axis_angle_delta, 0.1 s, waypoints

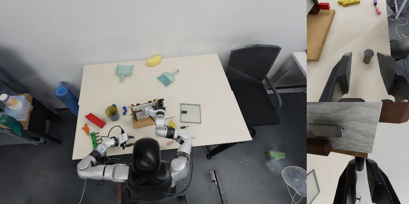R 418 -73 203, 96 -8 -26, 27 4 96, 14. L 210 107 67, 20 -86 -47, -97 -22 0, 37. Camera -85 -32 1110, 48 0 -88, -3 -100 -2

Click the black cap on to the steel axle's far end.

right position: 0.1 0.0 0.0; rotation: -0.98 0.18 0.13 0.8; gripper: 0.0
left position: -0.8 0.4 -2.2; rotation: 0.94 0.19 0.29 0.9; gripper: 3.8
